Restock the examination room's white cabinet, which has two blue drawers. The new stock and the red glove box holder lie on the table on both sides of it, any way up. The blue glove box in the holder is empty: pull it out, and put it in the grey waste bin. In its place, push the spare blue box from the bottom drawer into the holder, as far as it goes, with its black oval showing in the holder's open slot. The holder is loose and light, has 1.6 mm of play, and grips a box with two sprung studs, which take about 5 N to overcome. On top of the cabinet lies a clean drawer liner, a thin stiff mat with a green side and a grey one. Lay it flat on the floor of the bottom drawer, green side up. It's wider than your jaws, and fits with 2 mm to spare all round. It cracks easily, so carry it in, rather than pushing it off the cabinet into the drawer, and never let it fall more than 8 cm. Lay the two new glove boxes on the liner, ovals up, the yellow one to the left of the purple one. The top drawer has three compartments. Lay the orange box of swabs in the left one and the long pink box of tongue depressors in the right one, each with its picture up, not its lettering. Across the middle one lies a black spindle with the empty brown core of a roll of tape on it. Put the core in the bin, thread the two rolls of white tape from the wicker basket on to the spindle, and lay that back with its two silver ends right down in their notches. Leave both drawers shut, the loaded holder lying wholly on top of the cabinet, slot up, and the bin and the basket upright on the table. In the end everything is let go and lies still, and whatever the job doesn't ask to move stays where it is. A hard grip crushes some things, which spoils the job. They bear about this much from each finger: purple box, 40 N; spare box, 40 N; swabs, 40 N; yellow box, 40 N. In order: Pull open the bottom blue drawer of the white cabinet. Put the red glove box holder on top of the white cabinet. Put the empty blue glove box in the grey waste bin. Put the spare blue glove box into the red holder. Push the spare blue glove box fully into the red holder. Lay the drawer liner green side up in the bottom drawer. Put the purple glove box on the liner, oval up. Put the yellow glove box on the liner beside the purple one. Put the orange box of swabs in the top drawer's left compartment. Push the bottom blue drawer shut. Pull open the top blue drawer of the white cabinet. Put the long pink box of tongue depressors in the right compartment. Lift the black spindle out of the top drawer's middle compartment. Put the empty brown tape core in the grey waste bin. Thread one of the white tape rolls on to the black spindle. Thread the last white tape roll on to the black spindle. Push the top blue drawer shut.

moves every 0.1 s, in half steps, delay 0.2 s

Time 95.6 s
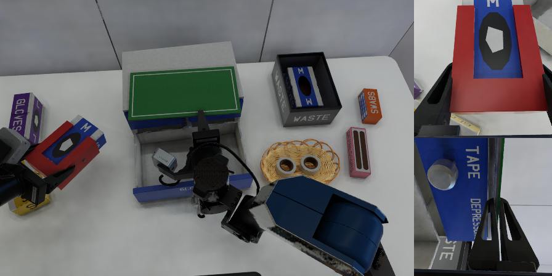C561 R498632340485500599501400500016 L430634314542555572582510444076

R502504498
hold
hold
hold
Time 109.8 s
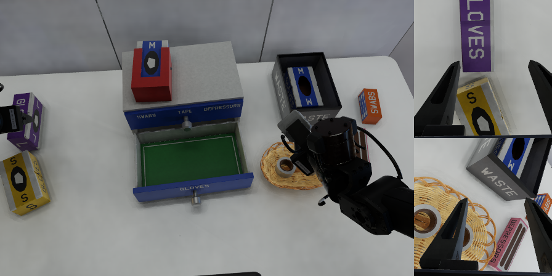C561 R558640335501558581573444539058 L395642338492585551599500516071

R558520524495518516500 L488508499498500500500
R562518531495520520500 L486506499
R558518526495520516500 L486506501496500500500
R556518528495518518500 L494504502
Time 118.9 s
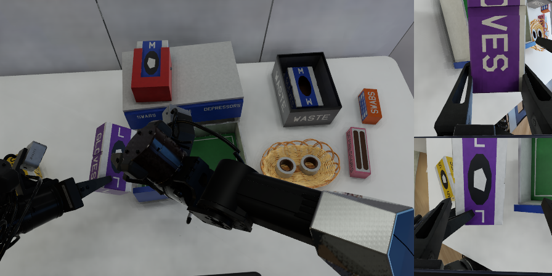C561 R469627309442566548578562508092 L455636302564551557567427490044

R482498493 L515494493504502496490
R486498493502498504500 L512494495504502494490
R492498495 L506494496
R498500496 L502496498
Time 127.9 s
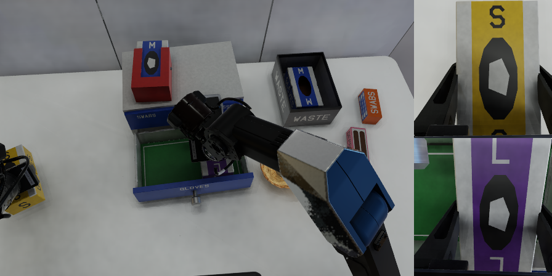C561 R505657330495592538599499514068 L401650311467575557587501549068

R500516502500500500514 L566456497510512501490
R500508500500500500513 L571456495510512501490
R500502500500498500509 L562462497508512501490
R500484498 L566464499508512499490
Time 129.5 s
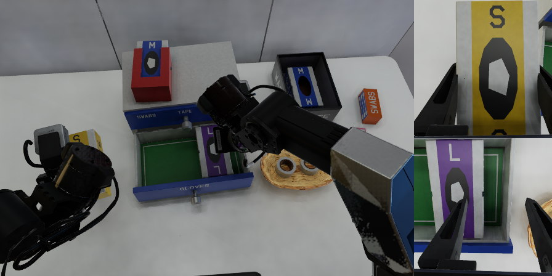C561 R523644331496590544599498513060 L445634312480566572596498528068

R552498506504504500500 L531502510502504500490
R562500509506502498500 L537502513504504500490
R577500512506504498500 L545502515504506500490
R552498508 L531504508
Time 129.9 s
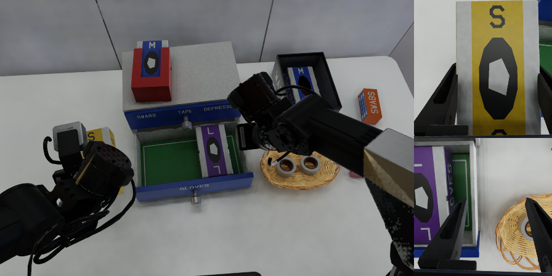C561 R532644333497588547599497512060 L450634314481565573597498526068

R550498506502504500500 L527502510
R560500508504502500500 L529502512502502500490
R575500512506504500500 L535504515504504500490
R550498506 L523504508
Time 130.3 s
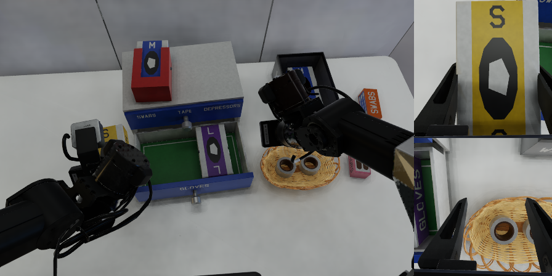C561 R546644336499586551599495510060 L456635316483564575597499524068

R550500506504504500500 L523504508502504500490
R560500508504502500500 L529502512
R575500510504506500500 L535504515502504500490
R550498506 L525504510
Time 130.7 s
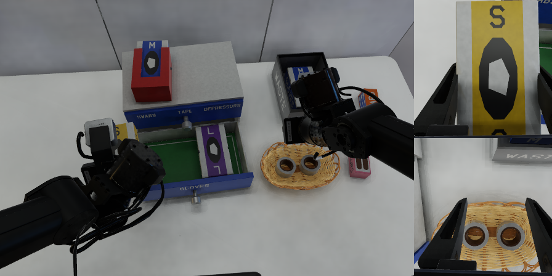C561 R557643338500584554599494509060 L461636318484564576598499522068

R550500508504504500500 L521504508502502500490
R559502512506502500500 L523502510
R575502514506506500500 L529502510504504500490
R550502506 L521502508
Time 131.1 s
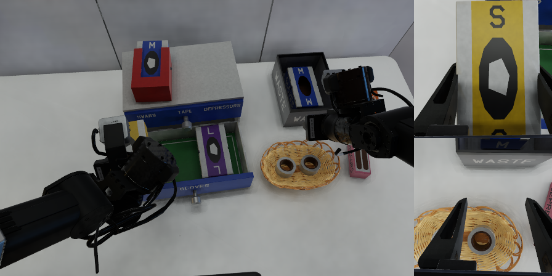C561 R569643341502582557600494507060 L465637320485563576598499520068

R547504510504504502500 L520502505
R557506518508504503500 L521502508502502500490
R574510524508508503500 L525502510502504500490
R547510512 L519502507
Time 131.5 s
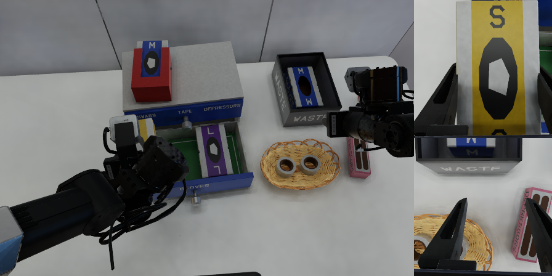C561 R578643344502579561600494504060 L468638321485562577598500519068

R545516515502506502500 L519502507
R550520526506506502500 L523502508502504498490
R566526531506510504500 L527502508
R543522517502506504500 L520502505
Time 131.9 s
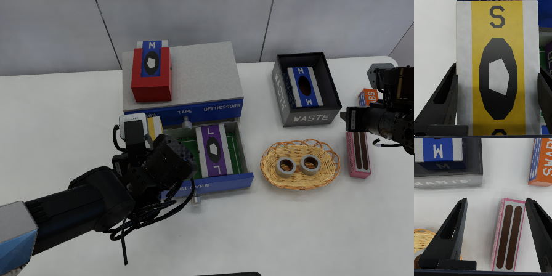C561 R588644349504576565600495500060 L472639323487562578598499517068

R539520517502506504500 L516502505
R536518523504504504500 L514500505502502502490
R540518523504506502500 L514498505
R533518518504504502500 L512500503
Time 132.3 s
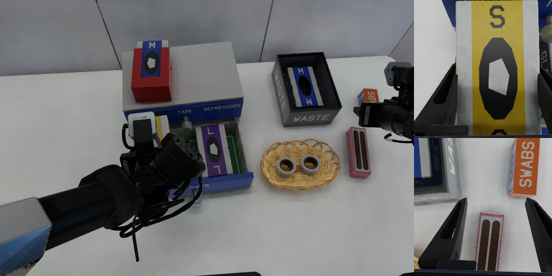C561 R598648353505574568600497495060 L475639324487561578599500516068

R525512518504502504500 L512500503
R513510509 L508498501
R512508507 L510498501
R509504509502502502500 L510498503
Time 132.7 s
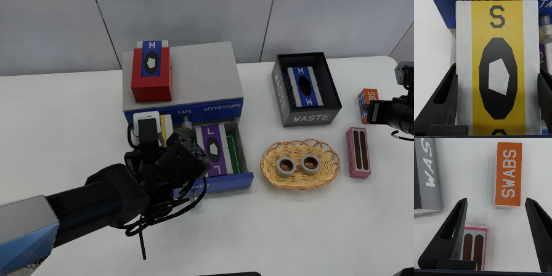C561 R603650356506572569600499493060 L476640325487561578599501516068

R513506511 L512498503502502498490
R511508509 L510498503
R511508509502502502500 L510500503
R511506509 L510500503500502500490
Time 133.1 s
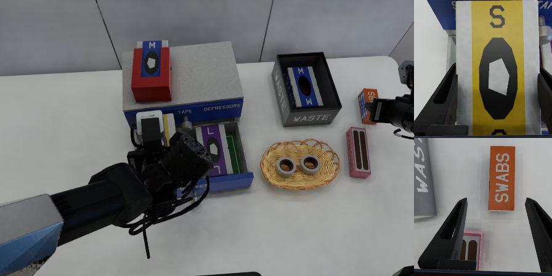C561 R605650357506572569600499492060 L477640325488560579599500515068

R508506505 L510498501
R502506502 L508498501
R498504502 L506498498
R498502502 L504498498
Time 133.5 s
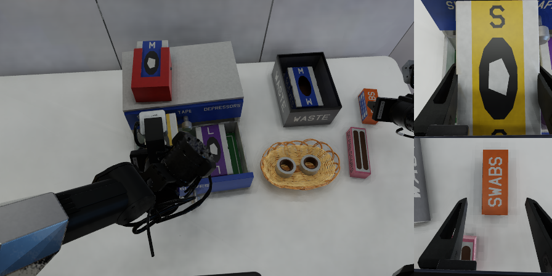C561 R607651358507571570600500490060 L478640326488561579599500515068

R498504502 L504496498
R498504502 L502498498
hold
hold
hold
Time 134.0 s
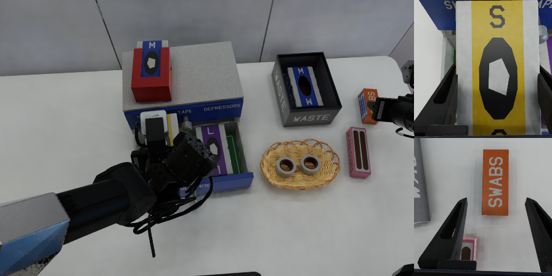C561 R607651359506571570600500491060 L479640326488560579599500515068

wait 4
L496516506
L491532511
L490542505
L492540499
L496530494494500504490
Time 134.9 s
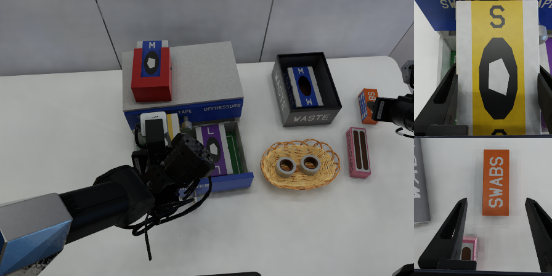C561 R607651359506571570600500491060 L478644327489560580599499514068

L499518492490500503490
L500514498486500499490
L500516502480500497490
L500518504476500498490
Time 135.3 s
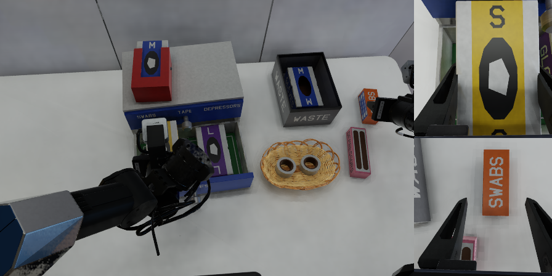C561 R607651359506571570600500491060 L478648326489564576599501514068

L500518504476500498490
L500522504484500499490
L500526504490498499490
L498532502
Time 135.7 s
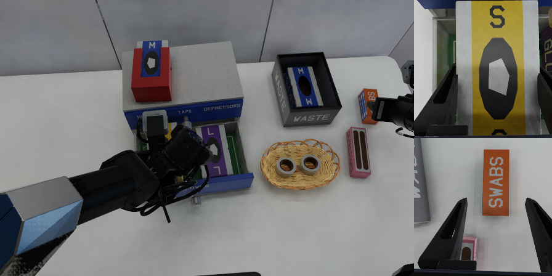C561 R607651359506571570600500491060 L478650326491574567599500513068

L496536502
L494538504
L494538504
L496526504500500502514
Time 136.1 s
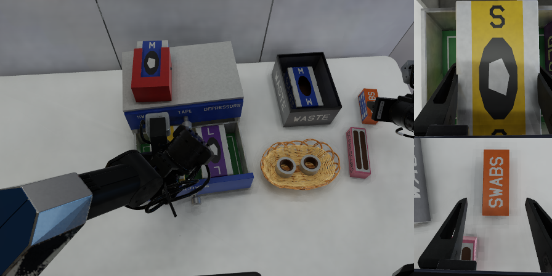C561 R607651359506571570600500491060 L479656327491575565599500514068

L496512502500500502514
L496504502498500502510
L496504500
L494504500
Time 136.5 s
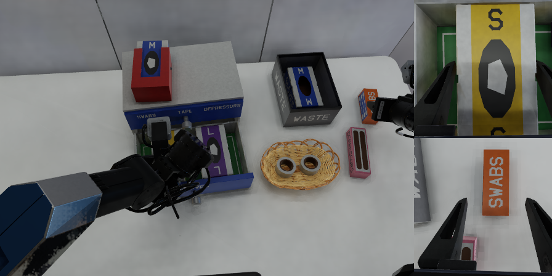C561 R607651359506571570600500491060 L479659327491575565599500513081

L496504502
L496504502
L496482498
L498460498
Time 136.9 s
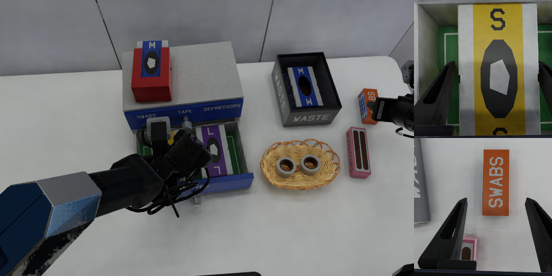C561 R607651359506571570600500491060 L478659327490576565599501514081

L505436486
L508424473504500496500
L506440450518508495479
L499458436530514496479
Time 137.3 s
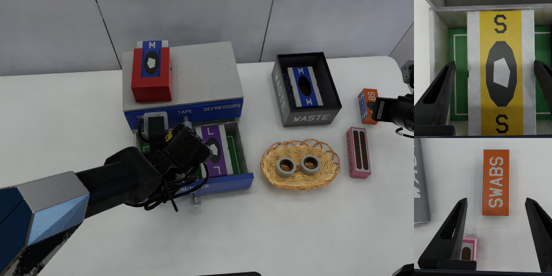C561 R607651359506571570600500491060 L477650324489576564599502514081

L494480447518510499489
L494486451520512498500
L492486447532514498500
L485494429532518500500
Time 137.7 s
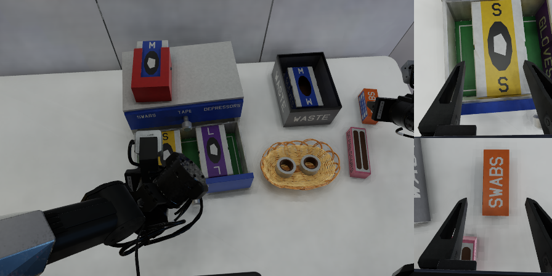C561 R607651359506571570600500491060 L477644314496561579600499506061

L489492435530518498500
L491492453520512498500
L495494462516510497500
L496494468516510499500
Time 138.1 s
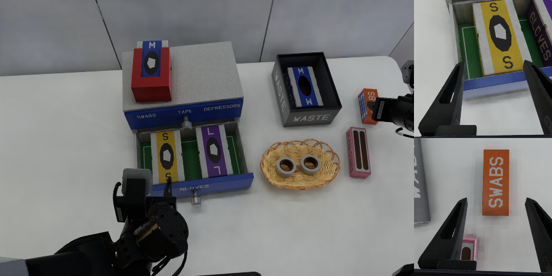C561 R607651359506571570600500491060 L474644304503548588600499498061

L494498469514510499500
L496498476512508499500
L498498480510506499500
L499500486
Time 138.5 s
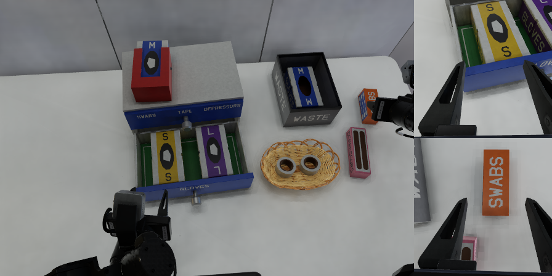C561 R607651359506571570600500491060 L473643299508537593600499492061

L499500488504502500500
L499498486506504500500
L499498484508504501500
L497500484508504499500
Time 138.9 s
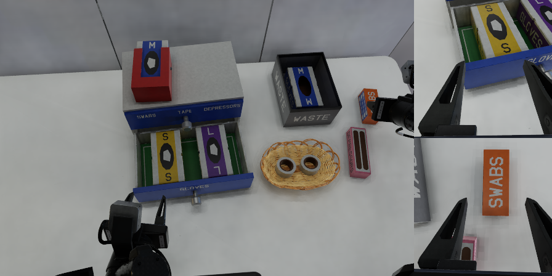C561 R607651359506571570600500491060 L473643297510534594599499490061

L501500488
L500502494
hold
hold
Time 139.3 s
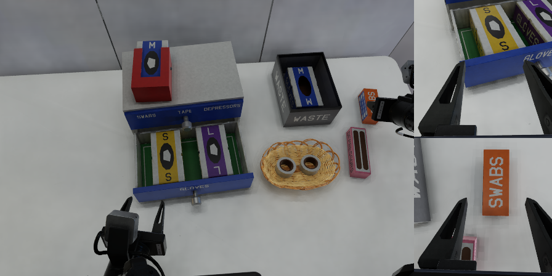C561 R607651359506571570600500491060 L473642295511531595599499488061

hold
R500526504 L506516500494494502500
R501552508 L512530505486488501500
R500570504 L521548510478482502500
R500568500 L525558512474478502500
R500550502 L525564512473478506500
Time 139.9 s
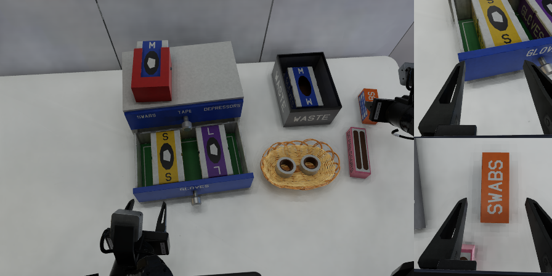C561 R607660361506570571600500491060 L475649295503541591600497499061

R500540502 L523564514473478506500
R498524500500500500462 L516550521479484506500
R498512498500502500462 L510534529486488505500
R498504498500502500477 L499518536494492502500
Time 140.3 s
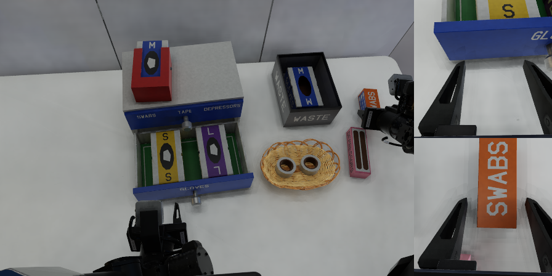C561 R608666361506570571600500491045 L479659298491554584599500510061

R500500498500500500490 L495506544
R500472494500500500490 L492502560
R499446492498500500490 L487502571
R500450498 L488502551
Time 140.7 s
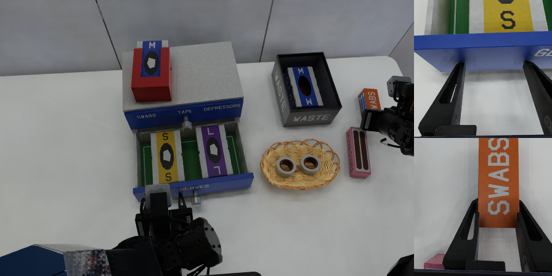C561 R607665360506572569600501491034 L479660307489556582599502512061

R488440501508498503490 L488500547
R473438490505496508490 L490500555
R473440490506494506490 L490498557
R460442493509490509490 L490498551
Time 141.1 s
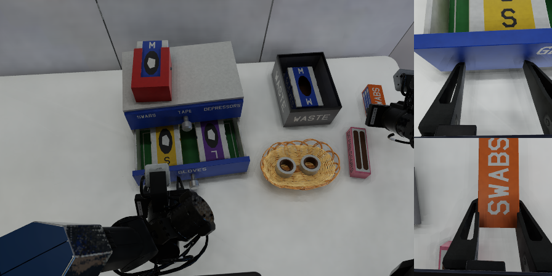C561 R605657358503573569600504491034 L477661316489557582599502512061

R445452486507488515490 L492498552
R435454479507488517490 L490498557
R455466485505492510490 L493498542
R455468485505490512490 L492498550
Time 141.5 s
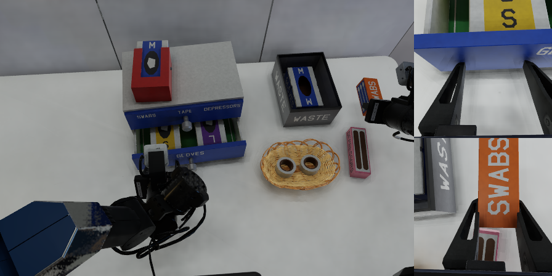C561 R596648356492569572599513498034 L476661325489557581599502513061

R443464482507488517490 L491498564
R457470485505490510490 L490498553
R457470485505490510490 L493498538
R445470480505490514490 L494500530
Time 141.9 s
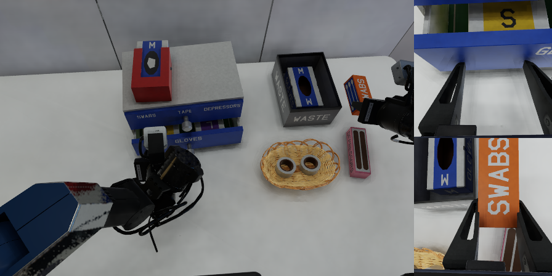C561 R586642352480565573597523506034 L474661335488557582599501513061

R436466477507488515490 L494498532
R436466477509486515490 L494498528
R442472478507488515490 L496498526
R444478478507488515490 L496498526
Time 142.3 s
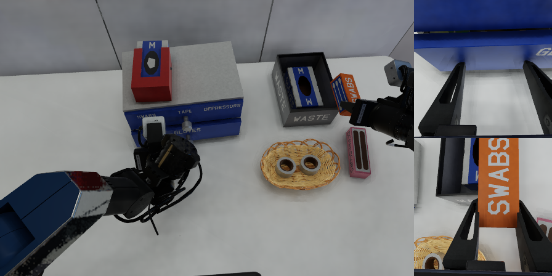C561 R576637349469561573594532513034 L474661339488557582599502513061

R445480478507488513490 L497498518
R447482478505490512490 L497498510
R449484478505490510490 L503496484
R451486480507490511490 L507494462
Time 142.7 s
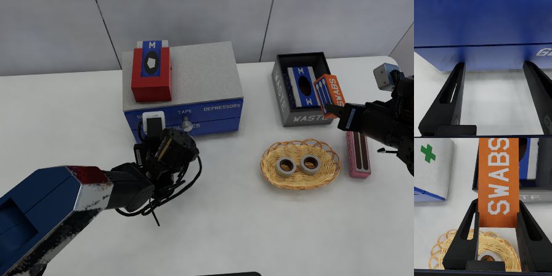C561 R566634345459556572589540520034 L473661341488557582599502514061

R453488480505490510490 L520486441496502498486
R457490481505492508490 L533476434492504497486
R463490483505492508490 L544458449492504499493
R467492484504494506490 L553448462490504497500
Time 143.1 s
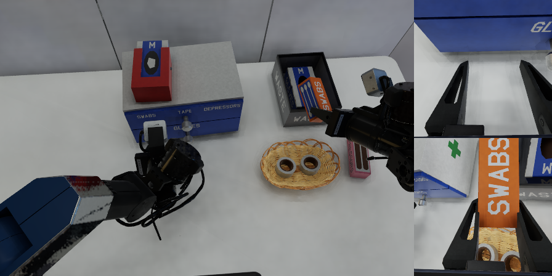C561 R557632341451550571585546526034 L476660331488560579599502514048

R473494486504494506490 L554446472490504495500
R473492488506494506490 L549442492494502498500
R475494488504496506490 L543436509496500496500
R477494488504496504490 L539438517
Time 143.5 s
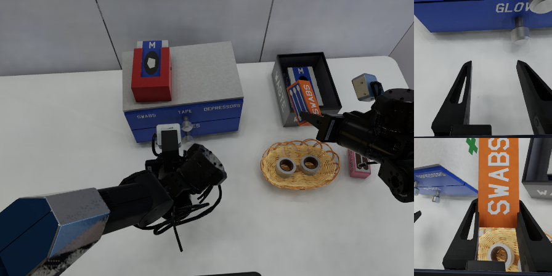C561 R551632339446546570582549530034 L486648326489565575599502512047

R477492488504494504490 L530450534500498496500
R475492488504494506490 L524460550500496498500
R481494493504496504490 L513480541
R481494491504496504490 L501512536
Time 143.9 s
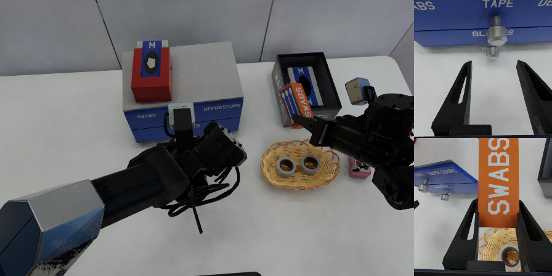C561 R547632337443544569579551532034 L491639331490565575599500513047

R479494490504496506490 L496530532
R483494491502496504490 L494528530
R479494488502496504490 L494524524
R477494488504496506490 L497520520
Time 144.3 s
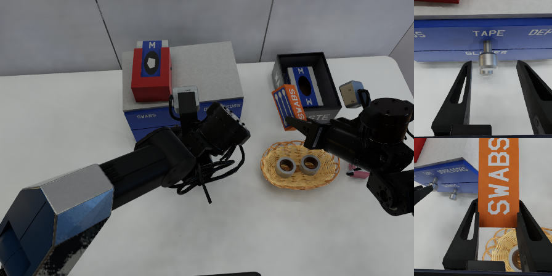C561 R544631335440542568577554535034 L491641338490565575599500514047

R481494491504496504490 L495516516
R486496493 L495510508500500500462
R486496493504498502490 L498504502500500500462
R484494493504496504490 L498500500500500500478
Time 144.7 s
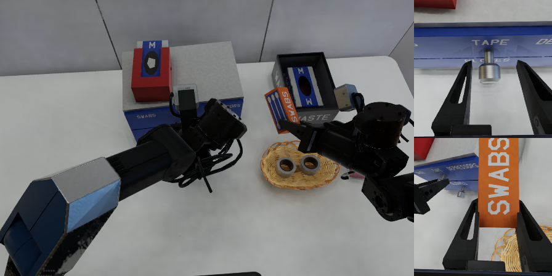C561 R540631334437539567575555537034 L490644340489565575599501514027

R484496493 L504502502500500496489
R484496493502498504490 L506502502500500496489
R486496493 L506500502500502496489
R492498495 L506500502
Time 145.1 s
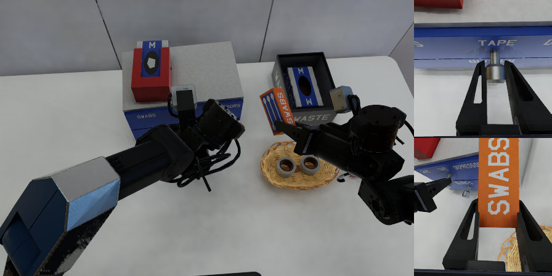C561 R538631333435537567573557539034 L490644340488565575599501515022

R496498500 L506500502
L504502500
L504502500
hold
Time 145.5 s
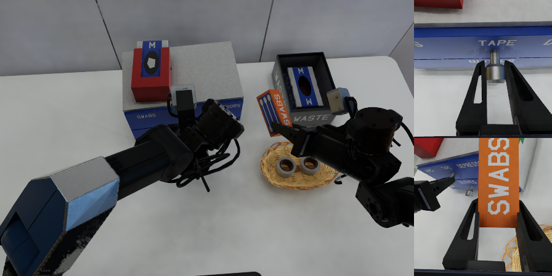C561 R537631332435537566572557539034 L490644340489565575599501514022

hold
hold
hold
hold
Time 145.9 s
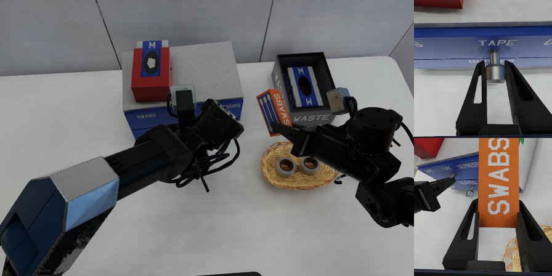C561 R537630332435537567572557539034 L490644340489565575599501514022

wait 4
R492500495502498502490 L508502477
R486498493502496504490 L512502453
R488502493 L515498427
R496502498 L519498413
L515498429
L515498431
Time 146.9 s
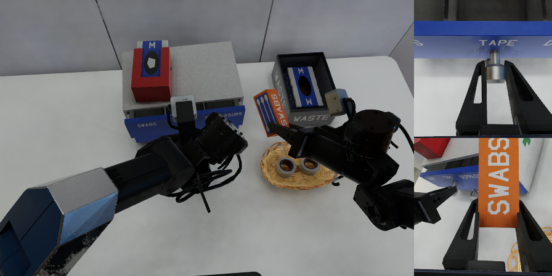C561 R535630331433535566571558541034 L491644330489565576599499516022

L516500423
L515498431
L515498431
L516500423
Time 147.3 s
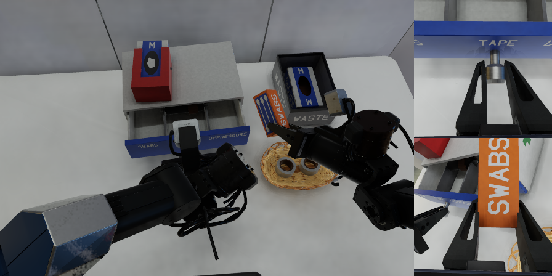C561 R535630331433535566571558541034 L493644318489565575599499516022

L515498439
L511500455
L509500461
L511500459
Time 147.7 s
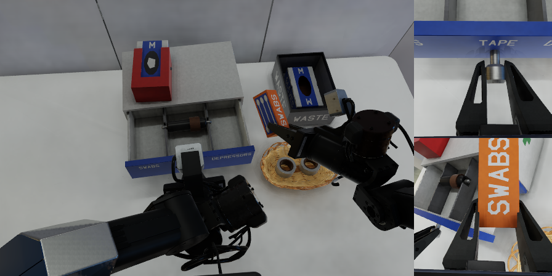C561 R535630331433535566571558541034 L494644309489565575599499516022

L511500465
L508500469
L508500469
L508500477
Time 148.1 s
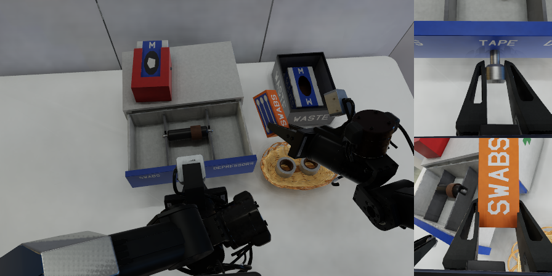C561 R535630331433535566571558541034 L495644304489565575599499516022

L507500484
L505500490500502502521
L505500490500502502521
L500500494500502504514
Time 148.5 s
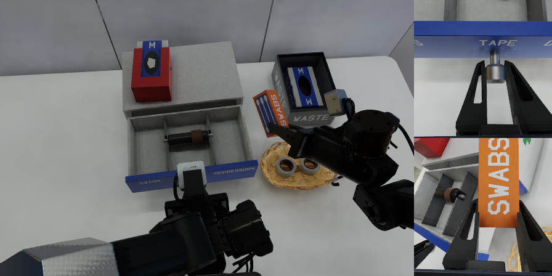C561 R535630331433535566571558541034 L496644302490566575599499515028

L492496499
L492496499
L496496500
hold
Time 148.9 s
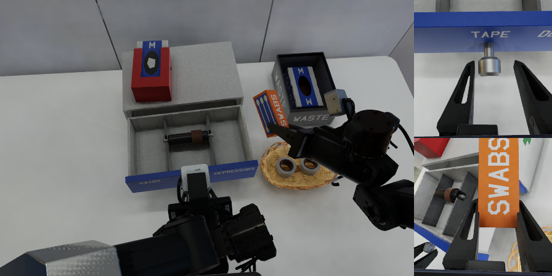C561 R535630331433535566571558541034 L497644301490566574599499514042

L501478490
L501456482
L515448487503504490521
L524446498503506482521
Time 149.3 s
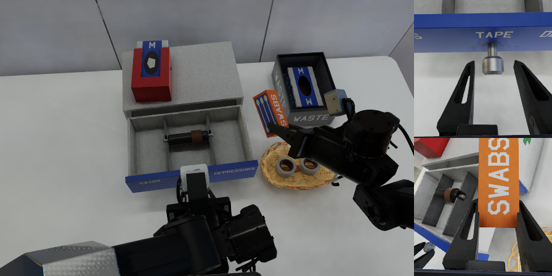C561 R535630331433535566571558541034 L497640299490566574599500514047

L533454513504508472510
L540460523505510464500
L536462529505508464500
L534464531503508464500
